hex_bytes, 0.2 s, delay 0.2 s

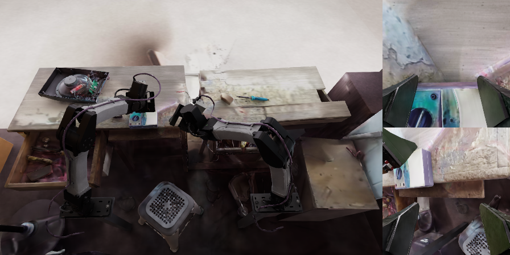R -47 813 539, -41 56 72, 80 60 -2, 87. L -240 863 665, -2 72 69, 100 -1 4, 86. Camera 908, 1 85 53, 100 -1 0

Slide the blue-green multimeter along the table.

6C27BB83183489F99F0008008008007FE7F07FE003
